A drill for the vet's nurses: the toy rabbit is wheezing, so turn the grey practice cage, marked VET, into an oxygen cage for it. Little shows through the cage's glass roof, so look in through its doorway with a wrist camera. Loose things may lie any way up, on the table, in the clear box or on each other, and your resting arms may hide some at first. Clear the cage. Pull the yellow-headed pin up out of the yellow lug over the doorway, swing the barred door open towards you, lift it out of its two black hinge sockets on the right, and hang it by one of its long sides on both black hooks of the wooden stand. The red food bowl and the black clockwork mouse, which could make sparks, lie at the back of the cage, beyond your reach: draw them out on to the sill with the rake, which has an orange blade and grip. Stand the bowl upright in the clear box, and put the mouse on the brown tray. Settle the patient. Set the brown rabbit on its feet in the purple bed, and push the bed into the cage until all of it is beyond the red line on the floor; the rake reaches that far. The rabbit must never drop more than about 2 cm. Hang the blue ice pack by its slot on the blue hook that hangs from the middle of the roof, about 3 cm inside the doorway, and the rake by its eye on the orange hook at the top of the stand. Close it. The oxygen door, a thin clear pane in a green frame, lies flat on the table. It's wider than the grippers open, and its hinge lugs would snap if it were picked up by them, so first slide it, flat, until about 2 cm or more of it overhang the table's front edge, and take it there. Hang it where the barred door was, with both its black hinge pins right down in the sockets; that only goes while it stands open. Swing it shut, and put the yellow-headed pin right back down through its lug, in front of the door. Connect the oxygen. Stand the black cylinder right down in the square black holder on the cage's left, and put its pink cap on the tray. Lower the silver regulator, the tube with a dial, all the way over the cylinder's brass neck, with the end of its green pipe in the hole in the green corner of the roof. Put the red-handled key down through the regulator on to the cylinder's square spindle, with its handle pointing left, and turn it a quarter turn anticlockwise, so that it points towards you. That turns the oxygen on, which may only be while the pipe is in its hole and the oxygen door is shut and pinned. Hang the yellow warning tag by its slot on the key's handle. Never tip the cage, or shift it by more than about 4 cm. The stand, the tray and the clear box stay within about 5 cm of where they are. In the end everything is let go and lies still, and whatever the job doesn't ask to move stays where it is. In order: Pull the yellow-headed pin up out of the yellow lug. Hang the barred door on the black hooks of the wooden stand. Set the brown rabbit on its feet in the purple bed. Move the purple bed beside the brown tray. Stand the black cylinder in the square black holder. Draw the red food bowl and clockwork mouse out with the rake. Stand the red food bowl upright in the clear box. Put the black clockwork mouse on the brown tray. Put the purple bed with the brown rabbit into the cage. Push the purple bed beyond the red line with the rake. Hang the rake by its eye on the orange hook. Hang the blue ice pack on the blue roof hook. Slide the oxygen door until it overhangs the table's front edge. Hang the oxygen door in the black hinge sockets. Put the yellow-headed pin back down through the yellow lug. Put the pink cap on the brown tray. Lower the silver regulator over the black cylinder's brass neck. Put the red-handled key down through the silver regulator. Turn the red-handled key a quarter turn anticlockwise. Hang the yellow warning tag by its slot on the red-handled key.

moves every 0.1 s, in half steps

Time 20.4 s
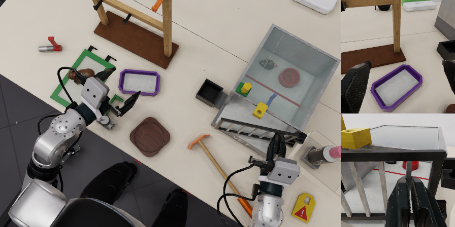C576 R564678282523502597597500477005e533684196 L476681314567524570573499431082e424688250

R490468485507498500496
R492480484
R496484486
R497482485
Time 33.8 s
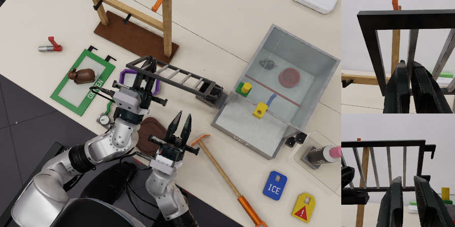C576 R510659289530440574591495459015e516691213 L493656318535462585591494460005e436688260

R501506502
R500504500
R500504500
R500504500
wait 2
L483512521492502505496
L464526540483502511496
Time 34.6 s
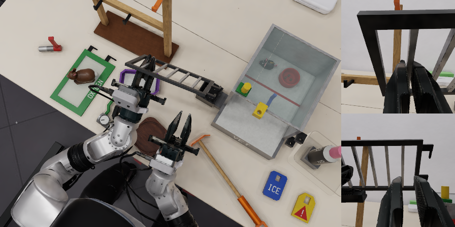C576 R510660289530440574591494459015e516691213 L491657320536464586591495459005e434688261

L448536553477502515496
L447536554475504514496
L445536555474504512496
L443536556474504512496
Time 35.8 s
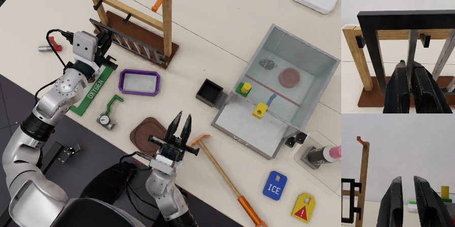C576 R510660289530440574591494459015e516691213 L465677347545513588589501454005e418675268

L466514529487500506496
L465512530489498505496
L475506521492498503496
L478504517494498502496
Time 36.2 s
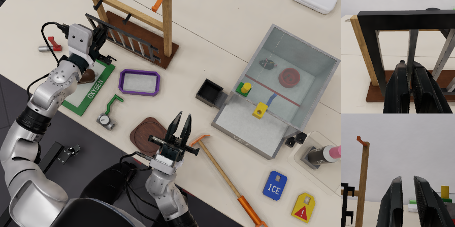C576 R510660289530440574591494459015e516691213 L462680350545520587589501454005e418673270

L479502516495500503496
L478502517
L480500518497498502496
L482500516497498502496
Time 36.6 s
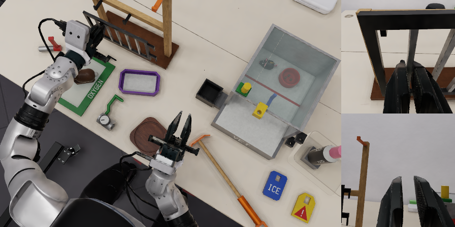C576 R510660289530440574591494459015e516691213 L459681353545523586588500453005e418672271

L482500516495500503496
L483504514495500503496
L485500510
L489498505
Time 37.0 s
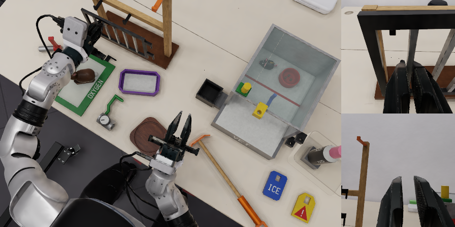C576 R510660289530440574591494459015e516691213 L458682354546526585588500453005e418670273

L491494504
L493492504
L493492504
L492494503
L492494503
L493492504
L493494504
L492494503
L491492504
L492492505
L492492505
L492494503
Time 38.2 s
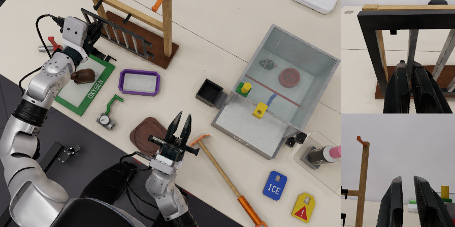C576 R510660289530440574591494459015e516691213 L458682354546526585588500453005e418670273

L492492503
L493492504
L493492504
L493492504
L493492504
L493492504
L495492503
L497494502
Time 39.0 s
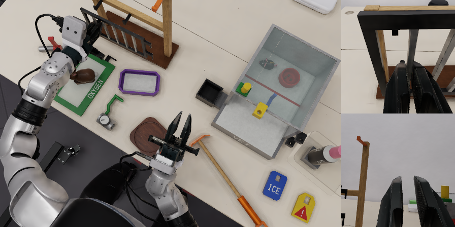C576 R510660289530440574591494459015e516691213 L457682354545526585588500453005e418670273

L497494502
L497496502
L497496502
L503496508
L507494514
L513498520
L515506519
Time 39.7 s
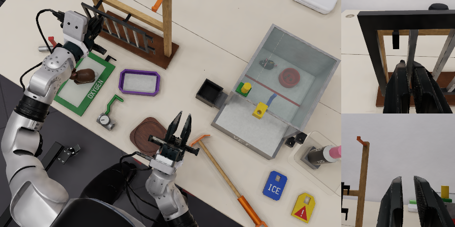C576 R510660289530440574591494459015e516691213 L459680357545524586588500453005e420669275

L513510520
L511508521
L513508523
L513508523
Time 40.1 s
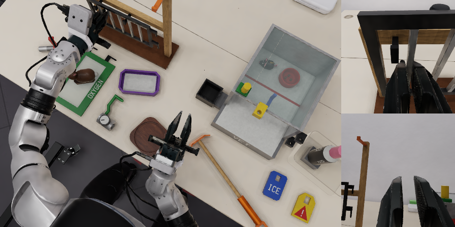C576 R510660289530440574591494459015e516691213 L461680361545525586588500453005e424669278

L510508515
L505516508
L504518502
L506518501
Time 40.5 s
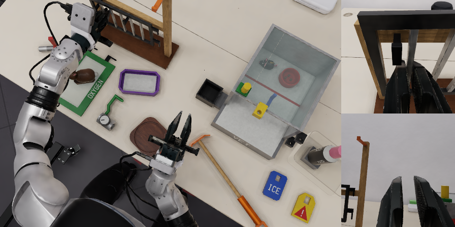C576 R510660289530440574591494459015e516691213 L462683363545526586589500454005e426669279

L506514501
L506518501
L504518499
L506512498
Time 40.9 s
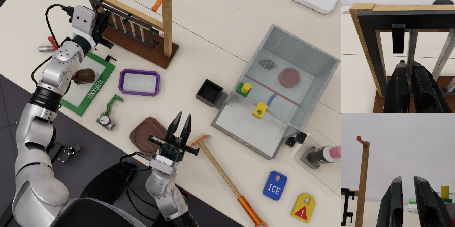C576 R510660289530440574591494459015e516691213 L461685363545526586589500454005e427670279

L506504498
L506504498
L506504498501502502514
L506504498501502502511
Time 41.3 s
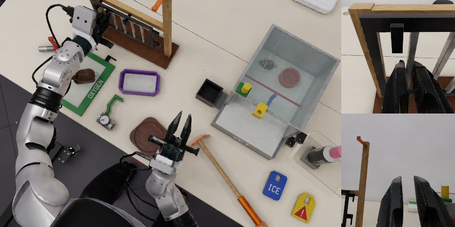C576 R510660289530440574591494459015e516691213 L462685363545525586589500454011e427670279

L506502498501502502508
L505506497
L505506497
L505506497
L505506497
L505506497
L505506497
L505506497
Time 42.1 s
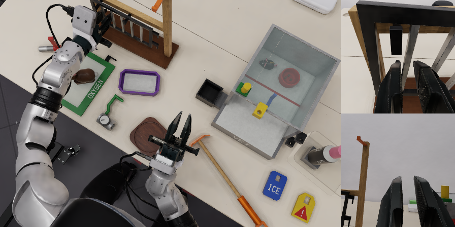C576 R510660289530440574591494459015e516691213 L462685363545524586589500454015e427670279

L503506498
L503504498
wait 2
L497500492
L494498483
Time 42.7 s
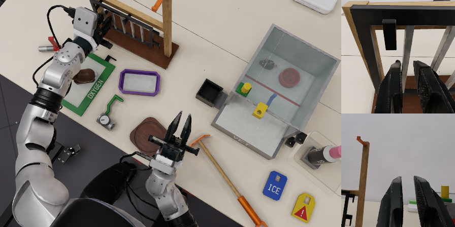C576 R510660289530440574591494459015e516691213 L462686363545525586588501453015e427670279

L490492478
L487482480
L488480482
L488482482
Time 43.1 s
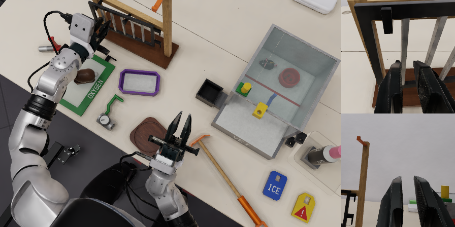C576 R510660289530440574591494459015e516691213 L460686358546526585588502452015e422671275

L474486464497508499540
L462488446494516502540
L464484449496516501529
L470486450496524501510
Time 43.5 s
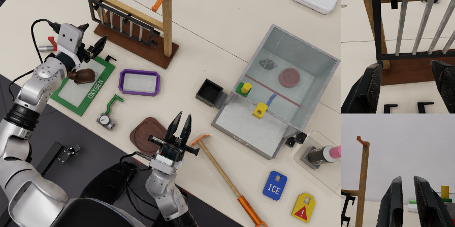C576 R510660289530440574591494459015e516691213 L454687349551531580584503445056e414669269

L461494447493532504500
L466492463496524505500
L467490464497526502500
L459498455493532504500
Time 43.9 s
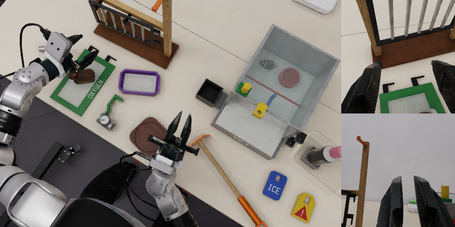C576 R510660289530440574591494459015e516691213 L450687342562536570574503433057e408665265

L458498465493524504500
L458496465494524506500
L453502457493528507500
L454502466495522508500
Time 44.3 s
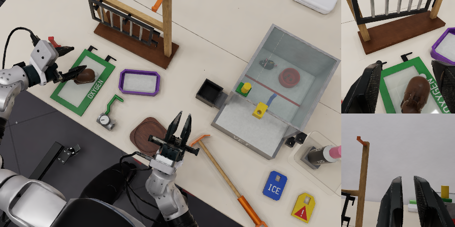C576 R510660289530440574591494459015e516691213 L442690332573543553558501419057e404660262

L454502463495524508500
L454504459494526509500
L454506466494522509500
L466516481499512506500
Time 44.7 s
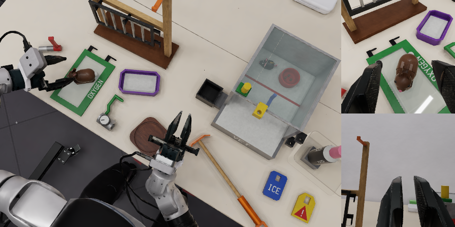C576 R510660289530440574591494459015e516691213 L437691325579548539545500410057e403659262

L477528491499504503500
L481536493498502504500
L485526495
L483522497
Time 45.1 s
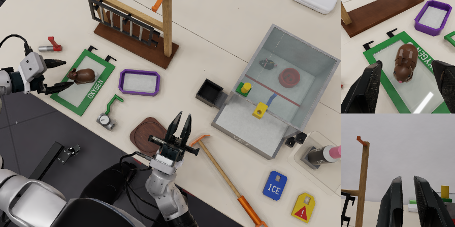C576 R510660289530440574591494459015e516691213 L435695324579549537541501409057e405661263

L486520497
L486522497498498501500
L486520497
L486520497498500501500
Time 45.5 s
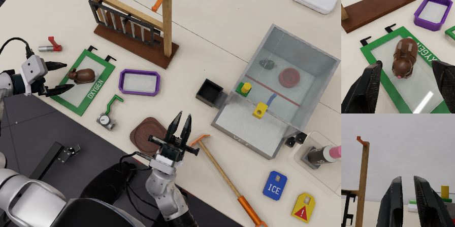C576 R510660289530440574591494459015e516691213 L435698324580549536541501409057e405662263

L486520497
L486518497
L488512496
L490506499
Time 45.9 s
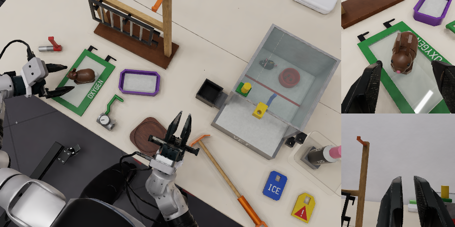C576 R510660289530440574591494459015e516691213 L434701323580549535540501408057e406664263

L490502499
L490502499
L490502499
L490502499
